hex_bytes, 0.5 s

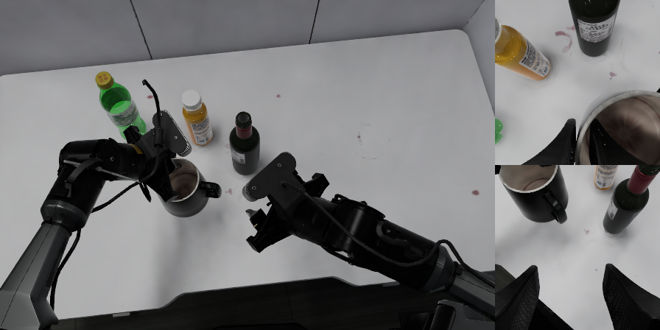R 16 679 187, -44 81 39, 71 6 70, 49. L -151 770 286, 33 89 30, 54 8 -84, 10. Camera 968, -2 94 35, 100 2 0

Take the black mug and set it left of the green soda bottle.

8007EE7E980F8177F57F16006417618C47D1665FFF
